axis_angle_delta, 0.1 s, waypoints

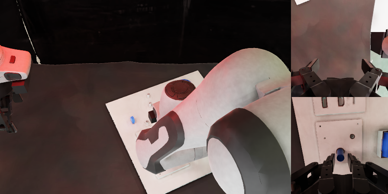R 307 -145 66, 0 0 -100, 33 -94 0, 27. L 324 256 289, -3 -3 -100, -100 -5 3, 85. Camera -128 -50 961, 59 -2 -81, -4 -100 0

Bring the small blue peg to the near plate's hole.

right position: 2.0 -1.1 3.0; rotation: 0.84 -0.47 0.27 0.3; gripper: 2.8
